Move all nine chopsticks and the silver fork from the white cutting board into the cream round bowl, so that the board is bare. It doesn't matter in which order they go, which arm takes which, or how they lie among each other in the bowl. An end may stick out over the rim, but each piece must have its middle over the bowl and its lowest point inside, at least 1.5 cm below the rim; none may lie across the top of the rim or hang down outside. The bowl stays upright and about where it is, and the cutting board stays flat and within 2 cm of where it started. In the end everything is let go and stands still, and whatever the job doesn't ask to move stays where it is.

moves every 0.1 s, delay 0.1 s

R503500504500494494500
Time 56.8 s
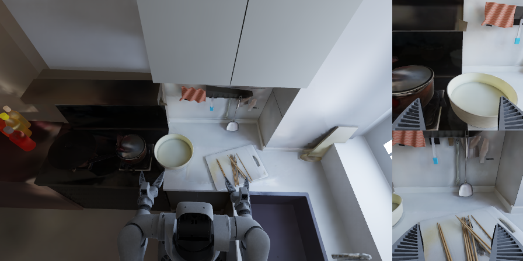C555 R568796370501539592600501499119e547744210 L441788376502534594600497499119e437741212

R505501508500488488500
R505502513500483486500
R506503514500481485500
R507503517501479483500
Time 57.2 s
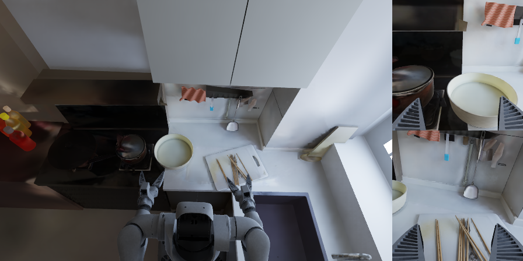C555 R571797372491540591597485516119e558750213 L441788376502534594600497499119e437741212

R507504519502476482500
R509504523503472480500
R511504525503469478500
R513505527504467477500
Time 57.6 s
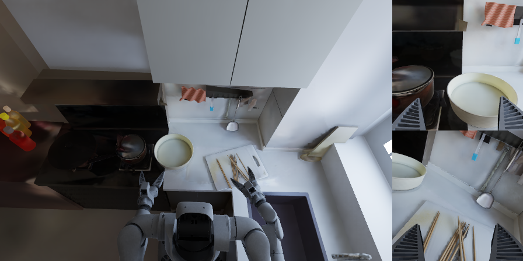C555 R576800379471545585578460548119e582759223 L441788376502534594600497499119e437741212

R514506528504466477500
R516507527505467478500
R516506527506468479500
R516507525506469480500
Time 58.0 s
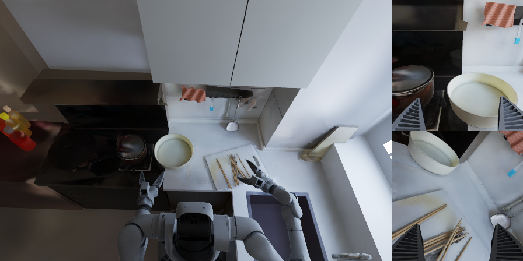C555 R582804387450554568534440573119e608761247 L441788376502534594600497499119e437741212

R516506524506470481500
R516505523506473482500
R517503523506475482500
R515501520506479484500
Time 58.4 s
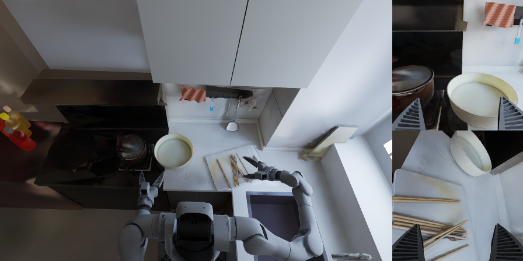C555 R586811393440564548489434574119e622756274 L441788376502534594600497499119e437741212

R515495520506482485500
R512495519506483487500e497499548
R512494519506483487500e491504548
R507493520506484489500
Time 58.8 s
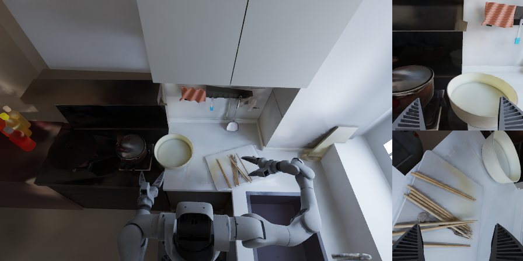C555 R591815396442575533456438565119e624752293 L441788376502534594600497499119e437741212

R506493518506484489500
R504495515505486490500
R503497512504488491500e497489526
R503499509503490492500e500487519
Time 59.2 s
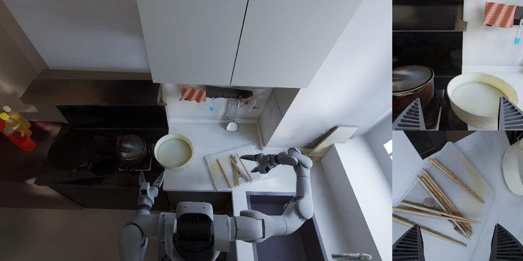C555 R592817399448582523433444549119e621752310 L441788376502534594600497499119e437741212

R506495510504492493500
R504497508503492494500
R501502504501492494500
R501501504501492494500e502486512
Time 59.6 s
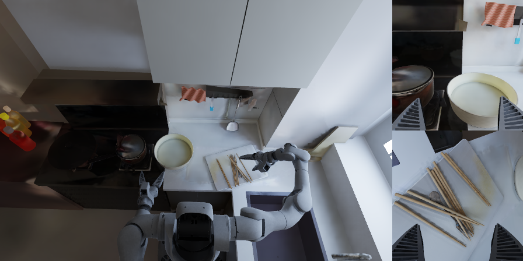C555 R594817401453586520424449541119e620749315 L441788376502534594600497499119e437741212

R502501504501492494500e508476509
R506493509503492494500
R506490511504492494500
R505490512504491493500
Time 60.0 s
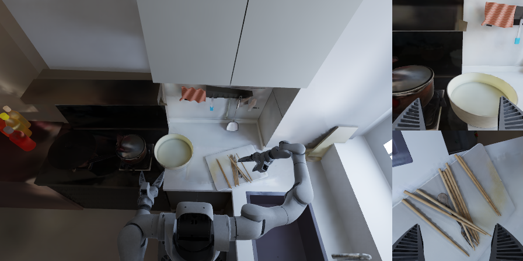C555 R594821400458590514416456532119e622742320 L441788376502534594600497499119e437741212

R503494510504489492500
R502494511504488492500
R500496509503487492500
R500496510503484490500
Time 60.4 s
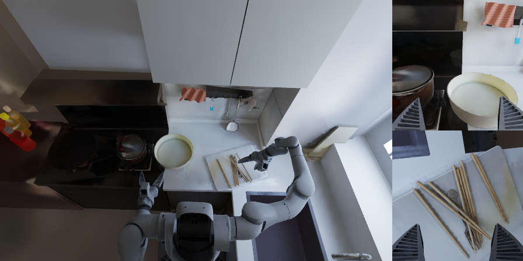C555 R596823401467594509408466517119e622734324 L441788376502534594600497499119e437741212

R499497510503482488500
R498497510503479487500
R498501507501477487500e490479521
R497499509502479488500
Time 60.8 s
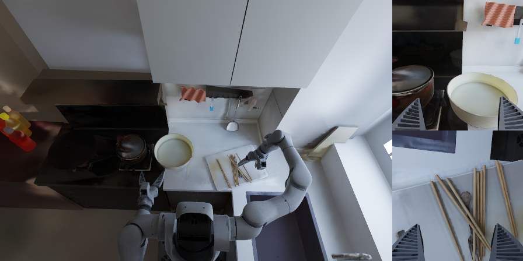C555 R598826401482598502402483492119e620727331 L441788376502534594600497499119e437741212

R496497512503481489500
R498503505501484491500
R498503503500485492500
R498501502500491495500
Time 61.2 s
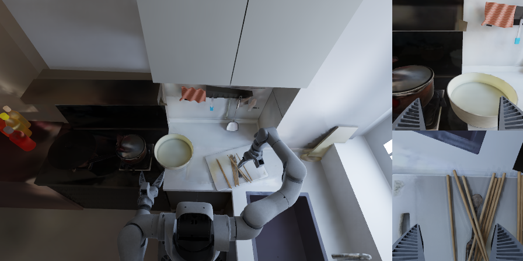C555 R598827403497600501406497467119e617724337 L441788376502534594600497499119e437741212

R498498502500497498500
hold
hold
hold
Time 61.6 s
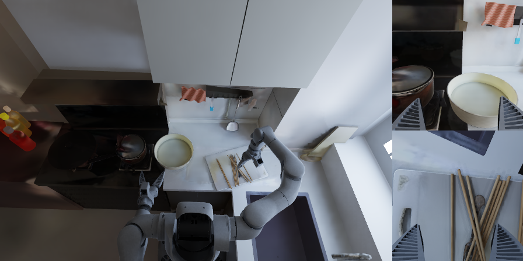C555 R597827404500600501407500462119e615723338 L441788376502534594600497499119e437741212

hold
R503505497500500500460
R506510494500500500460
R508514492500500500460
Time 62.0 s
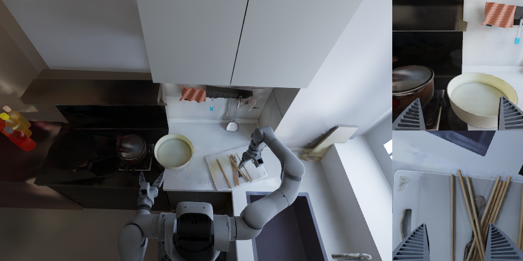C555 R598828403500600501407500462087e616722338 L441788376502534594600497499119e437741212

R510516491500500500460e508495491
R510516491500500500460e508493491
R505507500502500501481
R502510499502500501495
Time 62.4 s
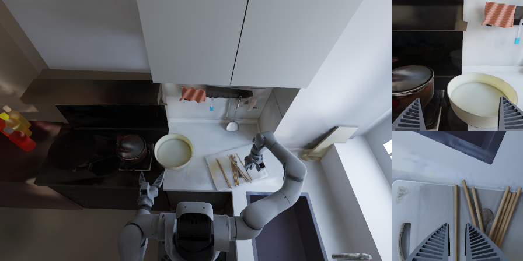C555 R602834399500600500407500462025e618722335 L441788376502534594600497499119e437741212

R505516498
R504518498
R501517498e498497503
R501514499e498495504
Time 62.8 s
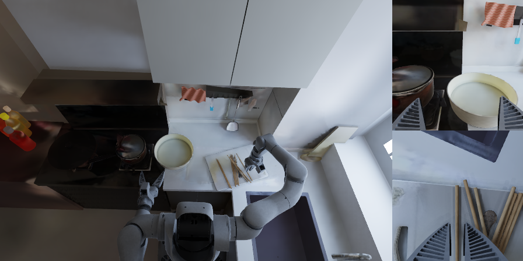C555 R604841396501600500407500463022e619723333 L441788376502534594600497499119e437741212

R497504508
R497503506
R498505501
R499505500
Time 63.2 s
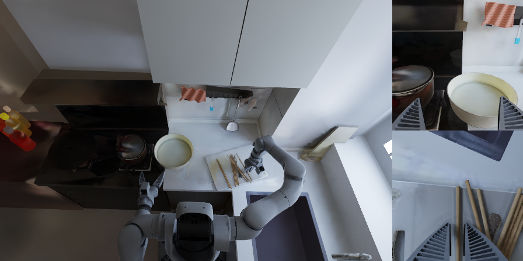C555 R603842399500600502407501462022e619722334 L441788376502534594600497499119e437741212

R500504498
R500503499
R499503499
R499503499
R500502499
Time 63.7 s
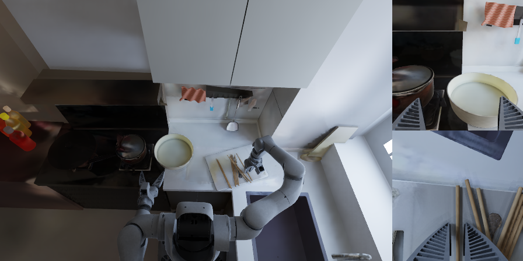C555 R603843399500600501407500463022e619722334 L441788376502534594600497499119e437741212

hold
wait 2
R500502500500500500495
R500504500500500500495
R501503500500500500493
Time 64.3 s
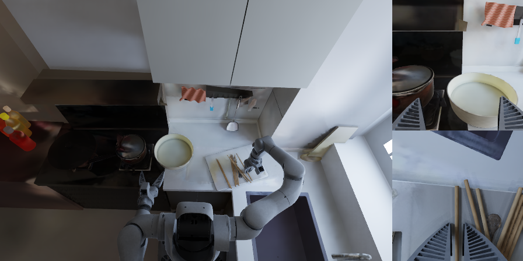C555 R602843398499600501407500463018e619723334 L441788376502534594600497499119e437741212

R501501500500500500493
R500501500500500500494
R500501500500500500495
R500498500500500500495
